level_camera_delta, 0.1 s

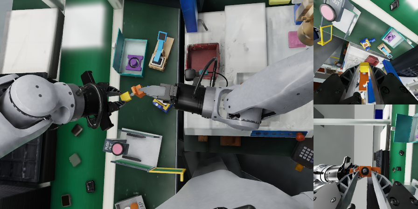R -158 592 119, -98 0 19, 0 100 0, 28. L -210 583 104, 38 91 17, -41 0 91, 21. Camera 829, -21 97 14, 98 21 0

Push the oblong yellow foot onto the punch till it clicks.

R500500500500500500472 L503500501500500500479
